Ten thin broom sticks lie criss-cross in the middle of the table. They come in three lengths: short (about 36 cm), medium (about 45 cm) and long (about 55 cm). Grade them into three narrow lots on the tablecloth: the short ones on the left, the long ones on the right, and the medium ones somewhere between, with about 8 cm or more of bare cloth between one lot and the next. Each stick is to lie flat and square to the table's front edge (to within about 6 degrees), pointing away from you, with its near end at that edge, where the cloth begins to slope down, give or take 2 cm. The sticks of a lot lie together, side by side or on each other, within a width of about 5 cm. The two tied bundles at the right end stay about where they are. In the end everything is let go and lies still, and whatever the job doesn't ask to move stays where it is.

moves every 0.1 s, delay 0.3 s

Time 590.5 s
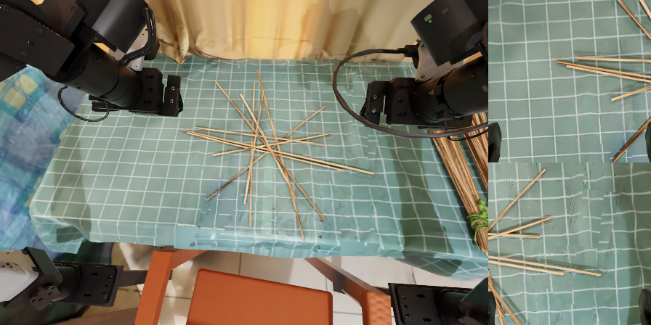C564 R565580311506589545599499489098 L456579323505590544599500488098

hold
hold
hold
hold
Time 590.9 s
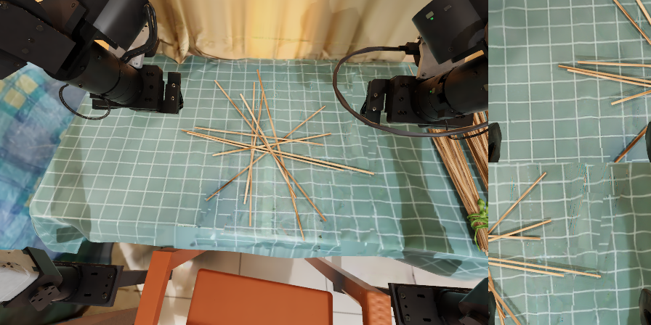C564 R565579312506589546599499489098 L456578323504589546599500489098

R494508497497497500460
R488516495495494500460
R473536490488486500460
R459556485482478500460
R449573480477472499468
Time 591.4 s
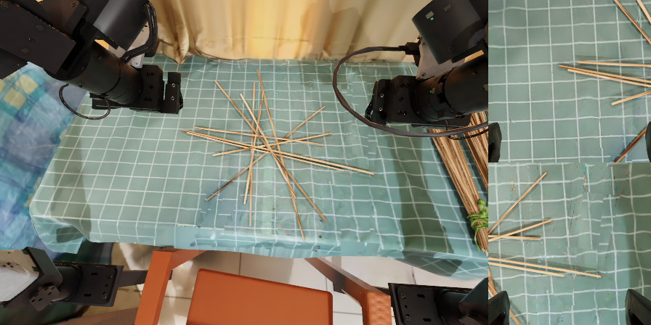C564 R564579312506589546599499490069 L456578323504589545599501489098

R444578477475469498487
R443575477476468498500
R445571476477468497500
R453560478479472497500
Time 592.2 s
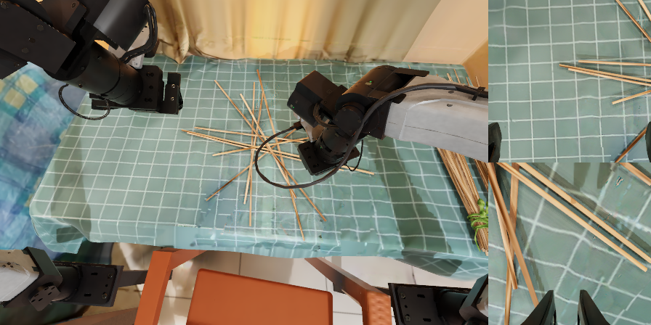C564 R537617302502600509592495538018 L456578323504589545599501489098

R495506492494495501500
R499504491495497500500
R500504491495497500500
R500505491495498500500
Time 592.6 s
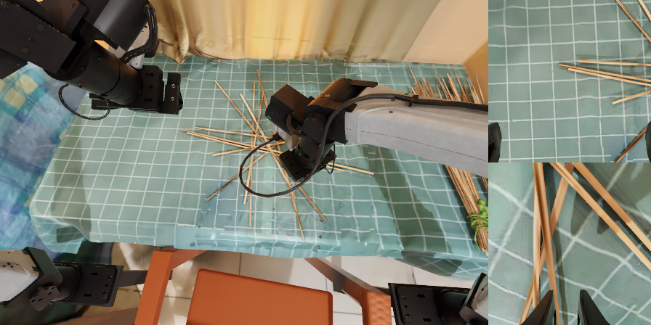C564 R531623302501600504587497549018 L456578323504589545599501489098

R500505491495498500500
R501505492495498499500
R502504493496499499500
R502503495497499499500
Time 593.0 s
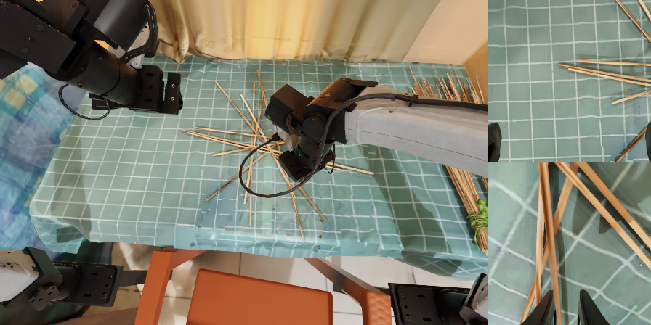C564 R530623301501600503587498550018 L456578323504589545599501489098

R501501498
hold
hold
hold
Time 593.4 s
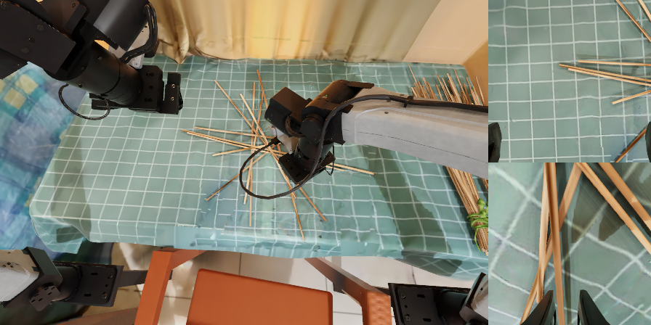C564 R530624300501600500586499551018 L456578323504589545599501489098

hold
R499503499
R497506498
R496510497
R496515497
R498516498
R500516499
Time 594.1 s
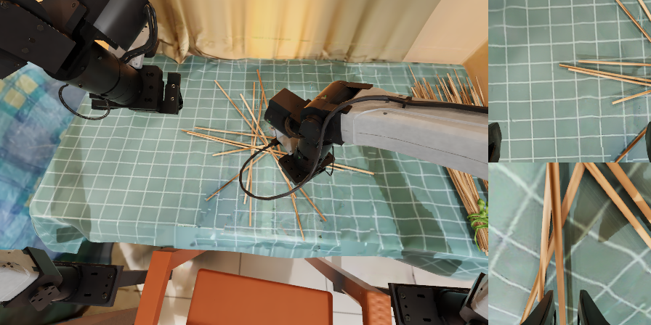C564 R530625299501600499585499552018 L456578323504589545599501489098

R500512500
R500510501
R500507501
R500506500
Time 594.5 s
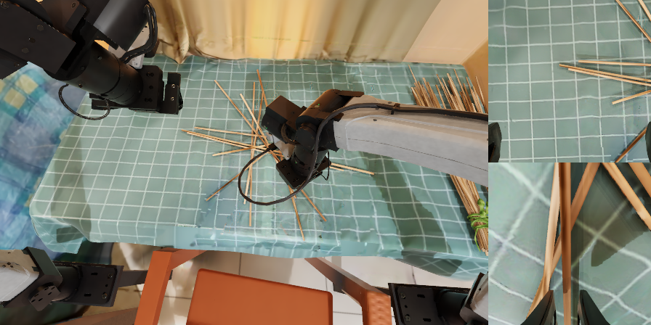C564 R529628298502600499585499553018 L456578323504589545599501489098

R501506500
R501505499
R501505499
R501504499
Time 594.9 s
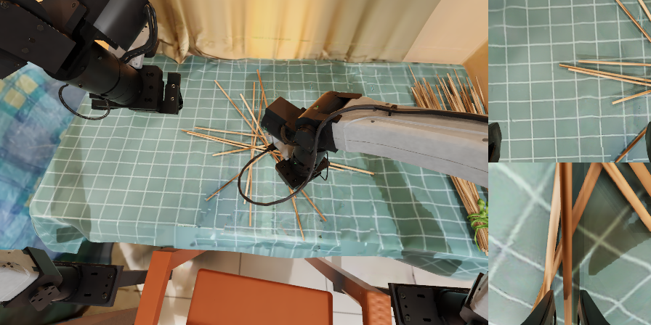C564 R529629299501600499585499553018 L456578323504589545599501489098

R500502500
hold
hold
hold
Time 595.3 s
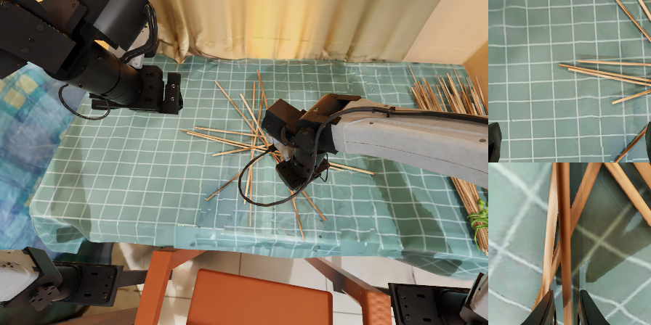C564 R529630298501600499585499552018 L456578323504589545599501489098

hold
R501500500500500500482
R501500500500500500482
R501500500500500500495
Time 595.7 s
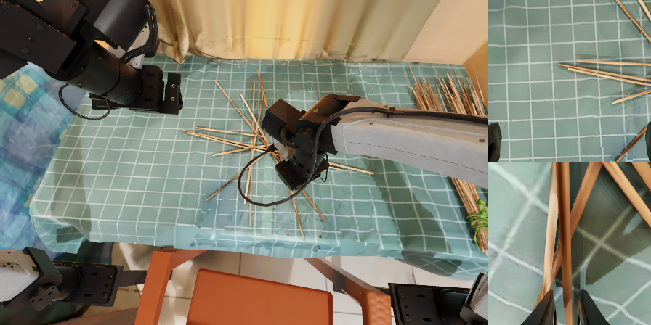C564 R529630298501600499586499552018 L456578323504589545599501489098

hold
hold
hold
hold
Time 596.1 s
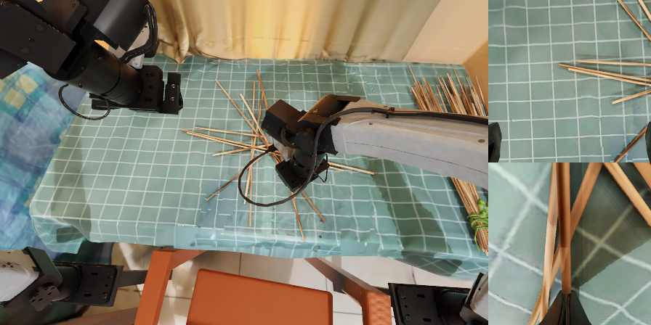C564 R529630298501600499586499552003 L456578323504589545599501489098

hold
R501496500
R501492500
R501482500
R501473500
R500470500
R498470502
R498475502
R498479502
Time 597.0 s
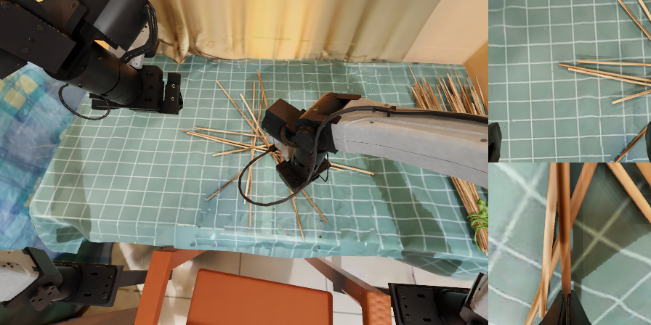C564 R530629298502600498586499552003 L456578323504589545599501489098

R498481502502500502497
R497482503503500503497
R496482504503500503497
R496483504503500503497
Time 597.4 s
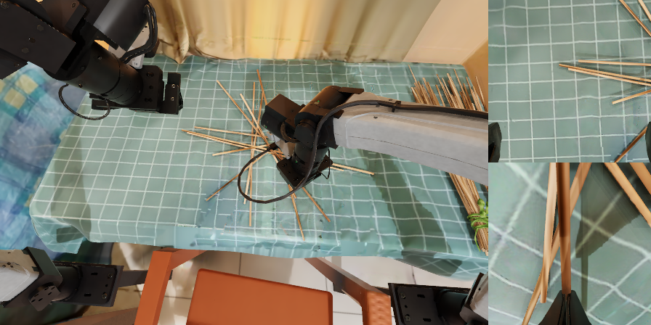C564 R530626297504600497586498552003 L456578323504589545599501489098

R497487504503500502497
R499494501
hold
R500503499
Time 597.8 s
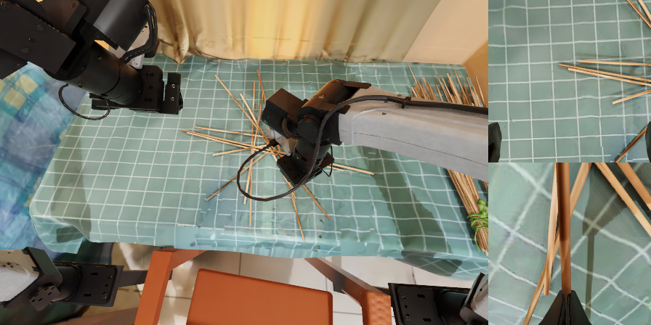C564 R529622298502600499586499552003 L456578323504589545599501489098

R500503500
R500503500
R500503500
R500502500
R500503500
R501502500
R501502500
R501502500
R502495500 L504505500499504500460
R503488500 L507511500497508500460
R512475498500503500497 L516524500493519501460
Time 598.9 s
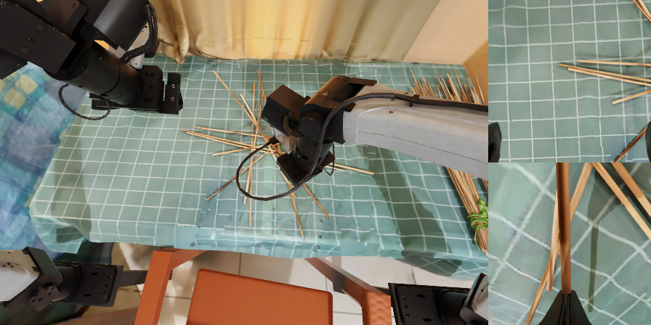C564 R529621298501600500586499552003 L456578323504589545599501489098

R519462497500506501497 L523537500490528503463
R536462495501511501497 L530549499487535505473
R548466493501515501497 L532553499486539506491
R566481489500520500497 L532551499486541507500
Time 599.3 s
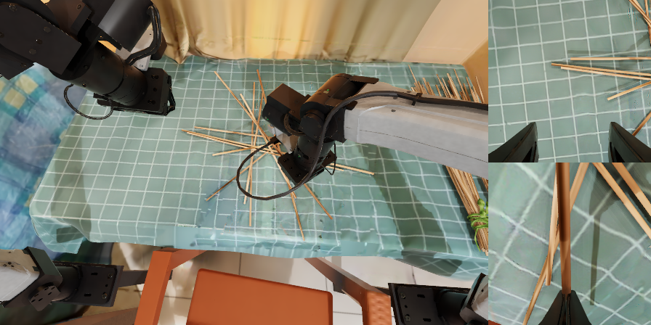C564 R530619297502600499586499551003 L459581323509591542598500479040

R576494484499523499497 L532547499488543507500
R581509483499525499497 L533542499490544507500
R579516487501525501497 L532541497490544508500
R574528491503524502497 L530541495490543510500
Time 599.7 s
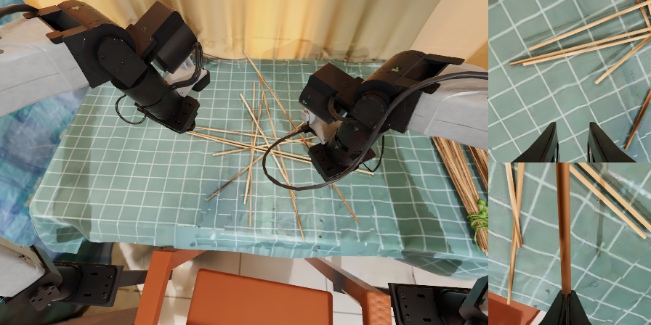C564 R545609295501600500593499537003 L469599322512597522584502446022

R570536493504523502497 L528543492490543512500
R556540496504519502497 L521538490492538512500
R545538500505514502497 L514532489493534511500
R527531506506508502497 L506521490494525509500
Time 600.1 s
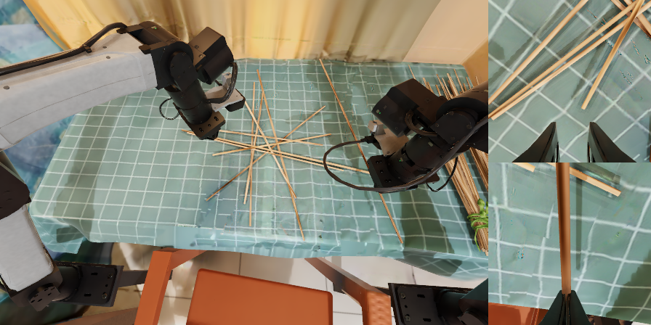C564 R573616287502600497600498509003 L480613325510599509555502417022

R516526508506503501497 L501514493496518508500
R506517510506500501497 L496507495497511506500
R503513508504499501497 L493505494497506505500
R502509505 L492503494497503504500
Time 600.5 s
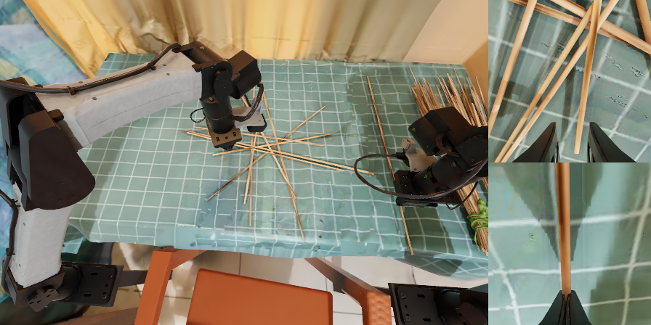C564 R589628284502600496599498490003 L488623324504600502526501404022

R503507503 L493503495497502504500
R503507500 L493503495497501503500
R503506499 L493504496498501503500
R503506498 L494504496498501503500
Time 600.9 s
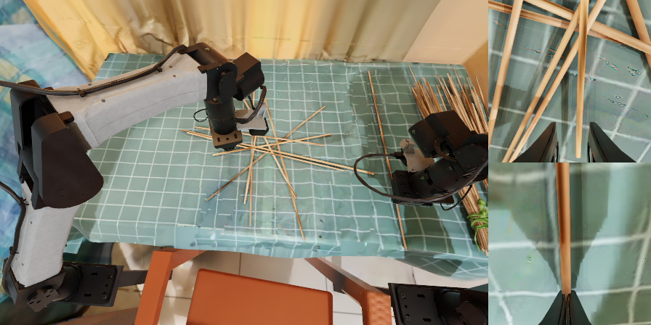C564 R589630286501600501600500490003 L488623323502600501520501402022

R503506497 L495504497498500503500
R502505497 L496504497
R501503498 L497503498
hold
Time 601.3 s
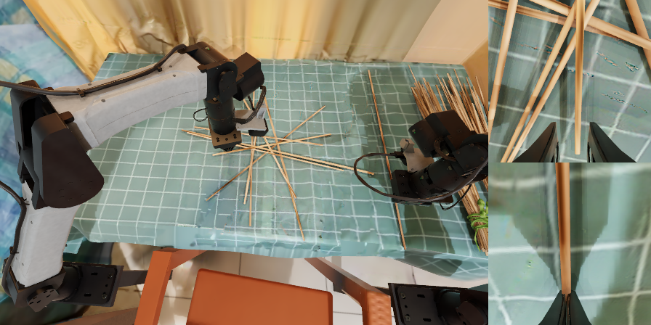C564 R589631287501600501600500490003 L488623323501600500519500402022

hold
hold
hold
hold
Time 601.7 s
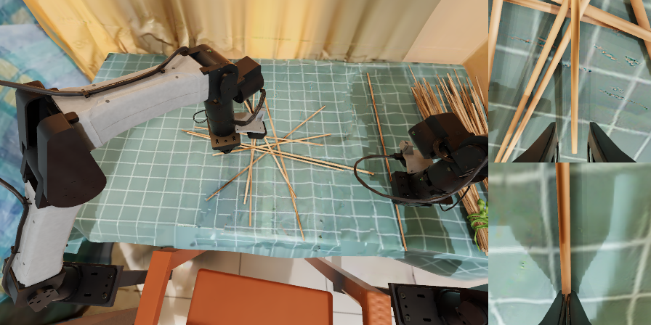C564 R589632286501600500600499491003 L487625322499600499519499402022

R500500500500500500515 L502502500
R500500500500500500515 L503505500
R500497500500500500512 L504510500
R500494500 L504515500
R499478500 L504517500
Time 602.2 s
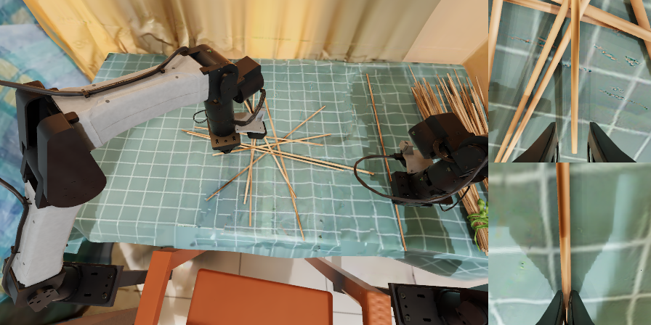C564 R589632286501600500600499491011 L487625322499600499519499402022

R499461501 L505517500
R492439509505500500500 L505514501
R486426515509500500500 L505511501
R477422519512501499500 L504508501
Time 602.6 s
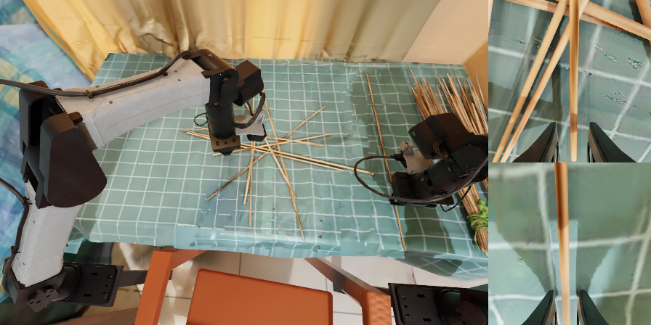C564 R590630285501600499600499491017 L486627321498600498519499402022

R471424520514501498500 L504506501
R468426523516503497500 L504506500
R469426525517504496500 L503506500
R471435528518505496500 L503506500
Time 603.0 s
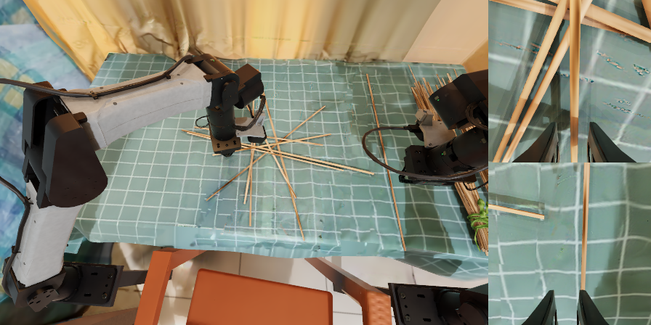C564 R582606295500599513600501493017 L487629322499600499519499402022

R472447529517506496500 L503505500
R478467525515506496500 L502504500
R481477523514505497500
R487485518512505498500
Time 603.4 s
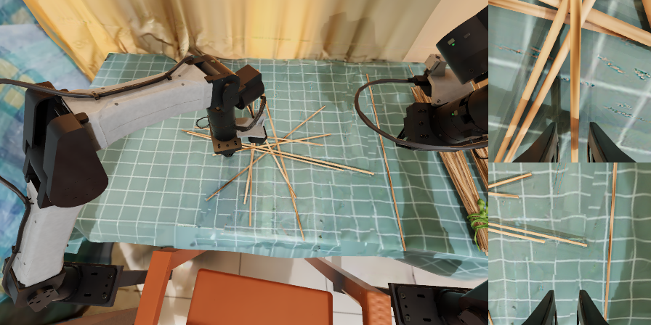C564 R570585304501595532600501494017 L487630322499600499519499402022

R489486518511504499500
R492486515510504500500
R495486512508503501500
R496487509507502502500
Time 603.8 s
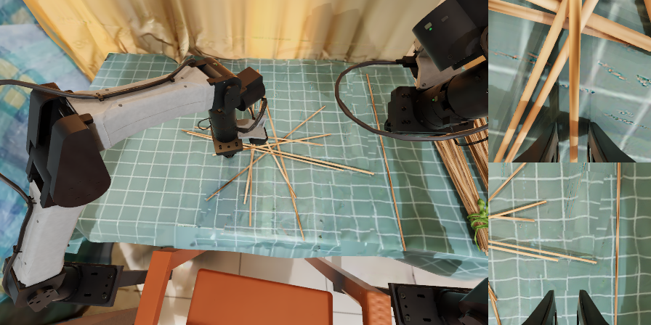C564 R566583308505592538600498493017 L488631322499600499519499402022

R496487508507502502500
R496487508506502502500
R496488507506502502500
R496489506505501501500
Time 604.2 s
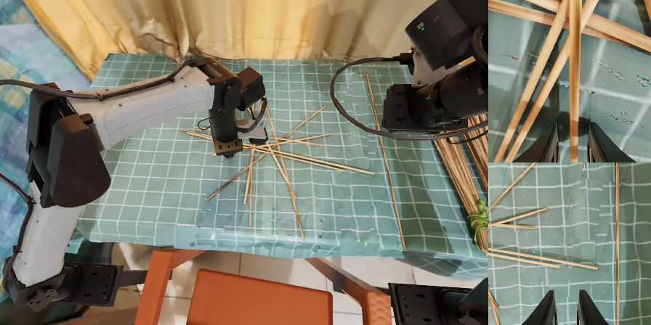C564 R565583310507591540600497491017 L488631322499600499519499402022

R497493503504500501500
R499496502
R500498501
hold
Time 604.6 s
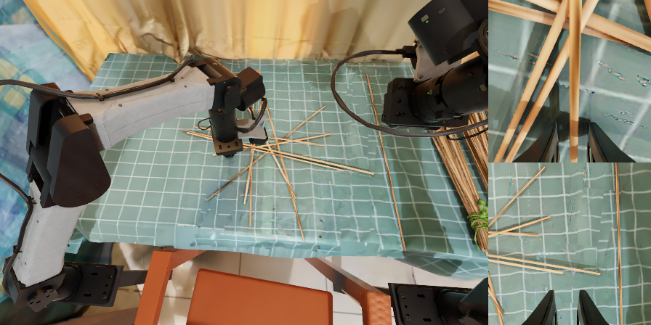C564 R564580311506590544599498490017 L488631322499600499519499402022

hold
R501499498
R501499498
R501499498
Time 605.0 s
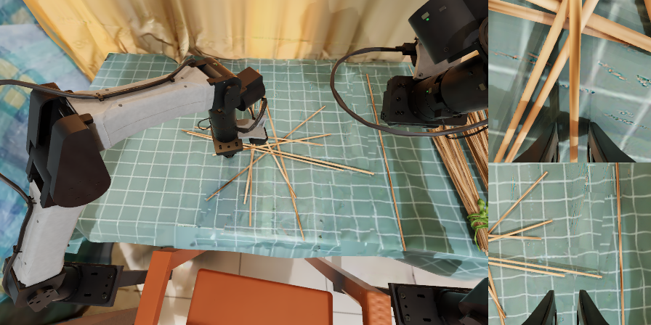C564 R564580312506589545599499490017 L488631322499600499519499402022

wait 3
R500502499
R500502499
R500502499
R500502499 L500499500500501500478
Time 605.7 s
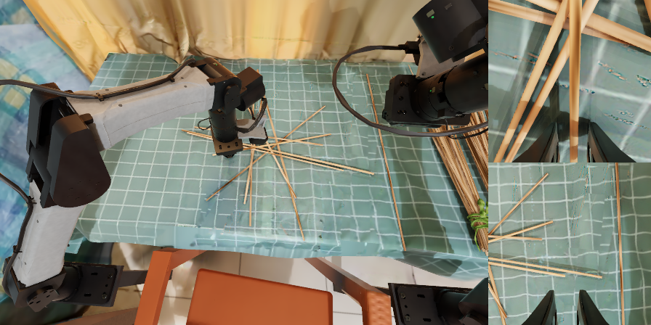C564 R564579312505589546599499490017 L488631322499600499519499402022

R500502499 L500499500500501500478
R500502499 L500499500500501500493
R500502499
hold
hold
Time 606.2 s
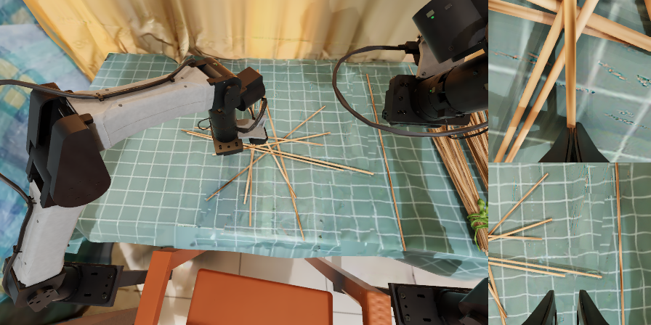C564 R564579312505589546599499490017 L488631322499600499519499402003

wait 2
L500495500
L500491500
L500481500
L500473500
L500474500
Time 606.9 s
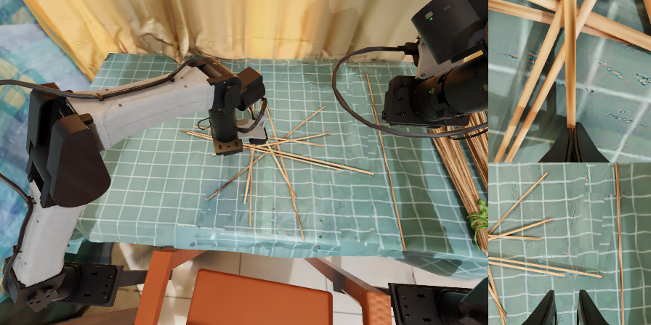C564 R564579312506589546599499490017 L488630322499600499519499402003

L498479498
L496489497
L496495496
L497497498
